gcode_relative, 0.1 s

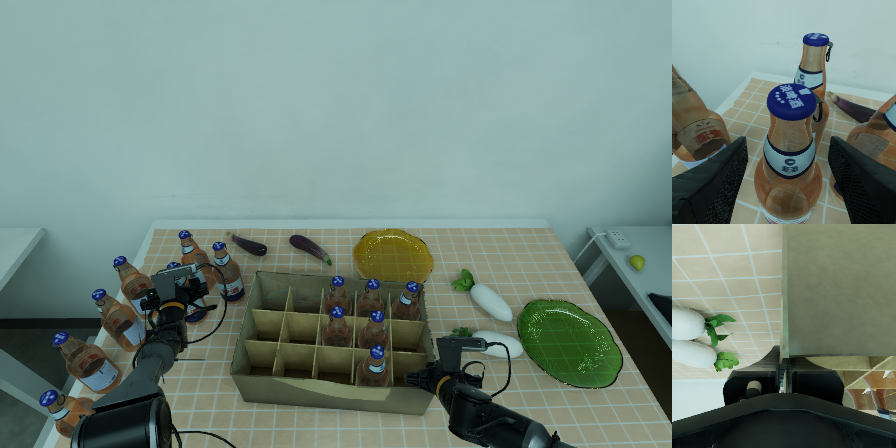R 270 -159 148, 63 -4 -77, 6 100 0, 4. L 477 437 173, 88 29 -38, 31 -95 0, 64. Camera -51 59 905, 70 -1 -71, -1 -100 1

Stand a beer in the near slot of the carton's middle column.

T1 G91 G1 X0.0 Y0.0 Z0.0 A0.0 B0.0 C0.0 S0.0
T2 G91 G1 X2.4 Y0.6 Z-1.3 A0.0 B0.0 C0.0 S64.2
